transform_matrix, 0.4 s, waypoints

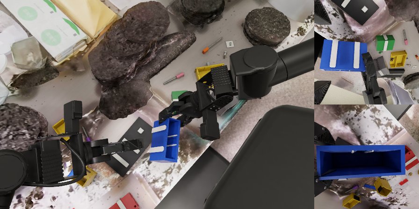R 285 -85 192, 23 52 -82, 68 52 52, 48. L 297 41 276, -30 -64 -71, -53 -51 68, 103. Camera 178 68 946, 22 -23 -95, -72 -69 0
right matrix: -0.692 0.683 0.232 0.285 0.682 0.515 0.519 -0.085 0.235 0.517 -0.823 0.192; gripper: 0.048
left matrix: 0.794 -0.528 -0.302 0.297 -0.579 -0.506 -0.639 0.041 0.184 0.683 -0.707 0.276; gripper: 0.103

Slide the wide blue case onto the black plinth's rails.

right matrix: -0.820 0.505 0.268 0.312 0.556 0.595 0.581 -0.049 0.134 0.626 -0.768 0.225; gripper: 0.004
left matrix: 0.793 -0.528 -0.303 0.297 -0.580 -0.505 -0.639 0.041 0.184 0.683 -0.707 0.276; gripper: 0.102
